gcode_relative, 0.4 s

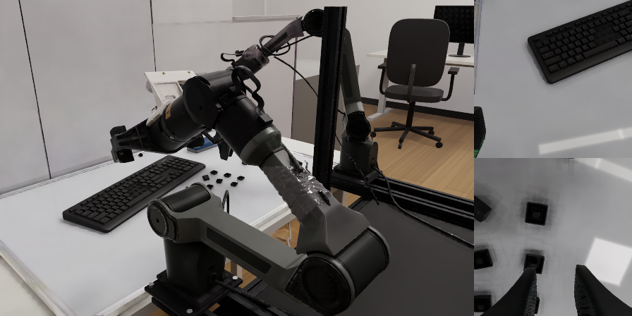R 306 -126 73, 11 1 -99, 34 -94 2, 24. L 103 291 253, 83 -10 -55, -15 -99 -5, 100. Camera -427 667 480, 61 -70 -36, -75 -66 0

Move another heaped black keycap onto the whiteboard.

T1 G91 G1 X1.6 Y-31.8 Z1.5 A1.1 B-1.2 C-15.9 S23.6
